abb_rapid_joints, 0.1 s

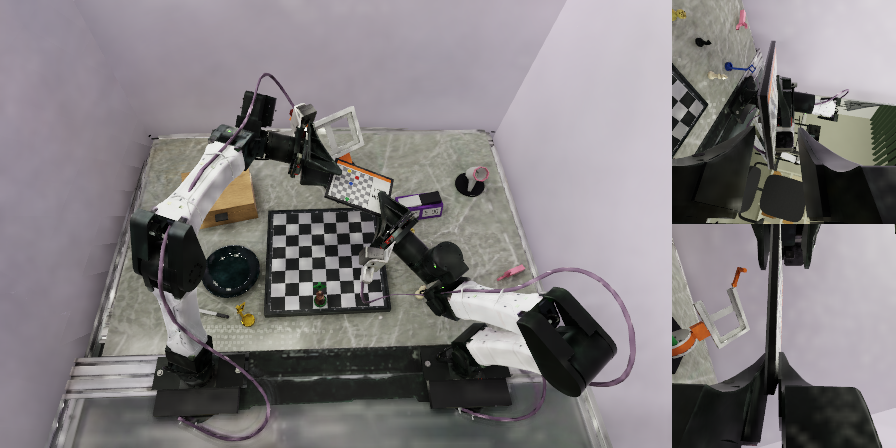R joints 35 68 15 68 -9 -81, 294 -105 277, 69 68 25, -10 -26 96, 7. L joints -21 110 103 -37 67 -44, 338 -2 316, -7 -96 -26, -12 -25 96, 43. Camera -173 22 953, 52 -4 -86, -4 -100 2
T_ROB_R: MoveAbsJ [35.3,68.4,14.8,68.2,-8.6,-80.5], vmax, fine, tool0;
T_ROB_R: g_MoveTo 6.9;
T_ROB_L: MoveAbsJ [-21.4,109.5,103.2,-37.1,67.1,-43.6], vmax, fine, tool0;
T_ROB_L: g_MoveTo 42.9;

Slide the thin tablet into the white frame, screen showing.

T_ROB_R: MoveAbsJ [35.3,68.4,14.8,68.2,-8.7,-80.5], vmax, fine, tool0;
T_ROB_R: g_MoveTo 0.0;
T_ROB_L: MoveAbsJ [-21.4,109.3,102.0,-36.1,66.5,-44.4], vmax, fine, tool0;
T_ROB_L: g_MoveTo 42.6;
